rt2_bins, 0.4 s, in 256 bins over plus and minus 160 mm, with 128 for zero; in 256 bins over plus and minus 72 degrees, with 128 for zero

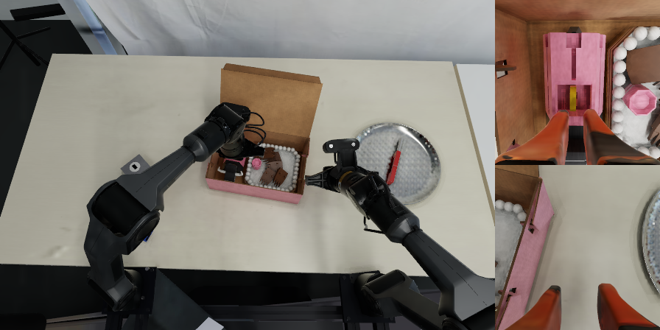R 275 -209 133, 49 4 -87, 9 -100 1, 30. L 337 44 100, 13 -3 -99, -20 -98 0, 12. Camera -5 -2 885, 37 1 -93, 2 -100 0

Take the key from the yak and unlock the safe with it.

0 129 129 129 128 128 128 178 129 130 128 128 127 127 227
